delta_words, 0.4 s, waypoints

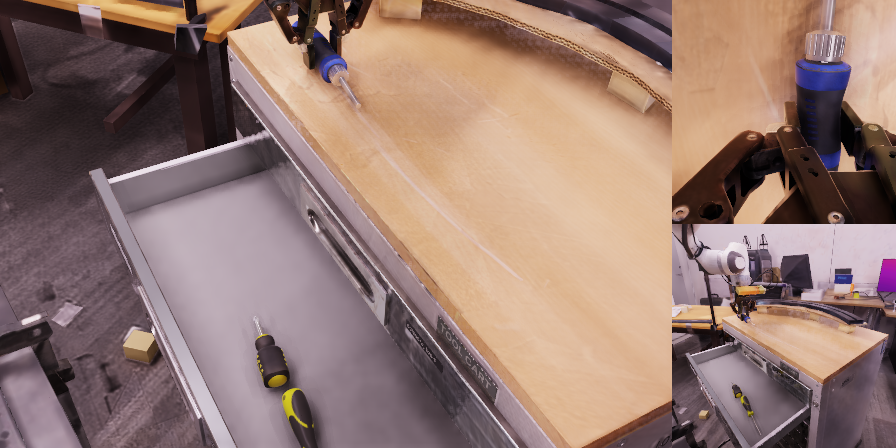R -17 521 867, 0 100 0, -91 0 -42, 33. Camera 539, 0 68 73, 100 0 0

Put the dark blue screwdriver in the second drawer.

R up 15 away 1 tipaway 0 close 32
